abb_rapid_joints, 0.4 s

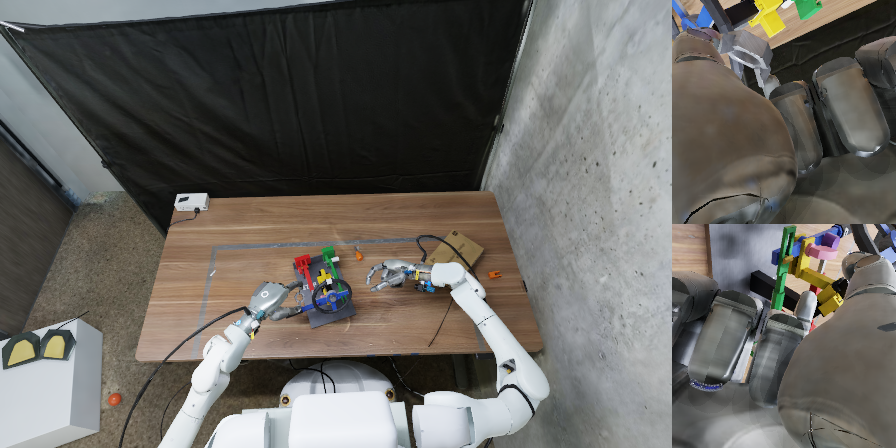R joints -42 -63 -20 -106 34 -15 46, 460 -121 205, -48 77 -43, -82 -23 52, 31, tips -43 -144 232, -40 -184 233, -13 -144 130, 6 -146 130, 25 -150 123. L joints 92 44 -19 -151 29 2 -25, 397 116 278, 31 -47 -83, 91 -9 39, 43, tips -39 138 237, -40 191 237, -12 143 138, 9 144 134, 28 149 125. Camera -86 2 1391, 56 -1 -83, -4 -100 -2
T_ROB_R: MoveAbsJ [-41.9,-62.5,-20.2,-105.9,33.8,-14.8,46.1], vmax, fine, tool0;
T_ROB_R: g_MoveTo 31.2;
T_ROB_R: Set_thumb [-42.7,-144.0,231.9];
T_ROB_R: Set_index [-40.1,-183.6,233.3];
T_ROB_R: Set_middle [-13.3,-144.2,130.4];
T_ROB_R: Set_ring [6.0,-145.7,130.1];
T_ROB_R: Set_little [24.7,-150.5,122.7];
T_ROB_L: MoveAbsJ [91.7,43.8,-19.2,-150.9,29.1,1.6,-24.9], vmax, fine, tool0;
T_ROB_L: g_MoveTo 43.2;
T_ROB_L: Set_thumb [-39.0,137.5,236.6];
T_ROB_L: Set_index [-39.6,190.7,236.6];
T_ROB_L: Set_middle [-12.1,143.0,138.0];
T_ROB_L: Set_ring [8.6,144.0,133.6];
T_ROB_L: Set_little [28.4,149.3,125.4];

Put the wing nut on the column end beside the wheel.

T_ROB_R: g_MoveTo 34.2;
T_ROB_R: Set_index [-40.0,-183.3,233.2];
T_ROB_L: MoveAbsJ [87.6,47.0,-3.4,-152.2,49.2,1.3,-10.7], vmax, fine, tool0;
T_ROB_L: g_MoveTo 0.0;
T_ROB_L: Set_thumb [-39.2,137.1,236.7];
T_ROB_L: Set_index [-39.5,190.2,236.6];
T_ROB_L: Set_ring [8.7,143.8,133.7];
T_ROB_L: Set_little [28.3,149.5,125.3];
